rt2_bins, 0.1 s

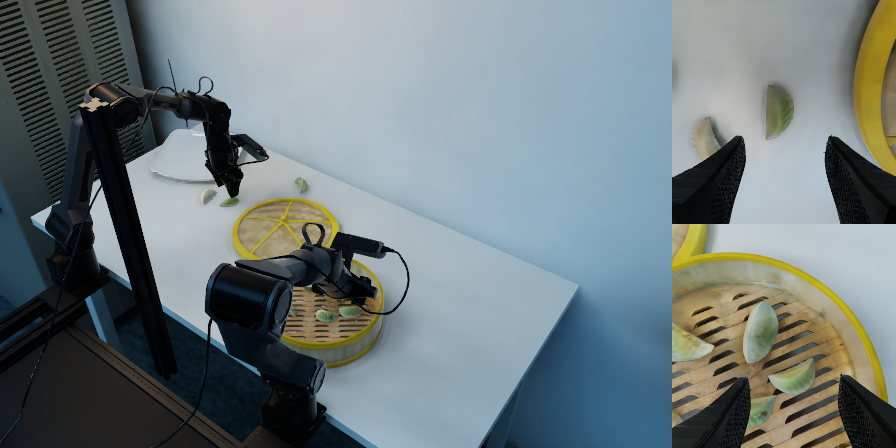R 236 -240 102, 55 12 -83, 23 -97 1, 57. L 395 237 62, 6 -1 -100, -27 -96 -1, 53. Camera -473 -721 978, 63 45 -63, 58 -81 0

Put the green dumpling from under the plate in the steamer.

0 126 118 131 128 125 118 109 132 129 121 128 129 125 116
